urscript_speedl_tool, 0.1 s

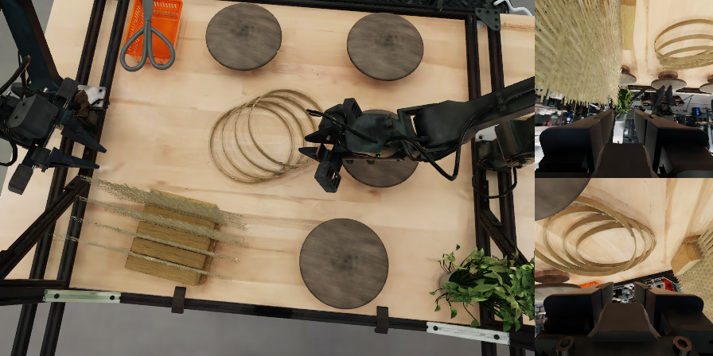R 83 710 252, -76 62 20, -38 -16 -91, 23. L -267 578 185, 79 55 -27, 26 10 96, 22. Camera 829, 1 97 25, 100 -1 0

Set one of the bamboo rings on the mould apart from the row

speedl(in_tool([-0.039, 0.083, 0.166, 0.26, 0.19, 0.35]), a=5) # right
rq_move(186) # right
speedl(in_tool([0.050, -0.066, -0.006, -0.16, 0.03, 0.15]), a=5) # left
rq_move(188) # left
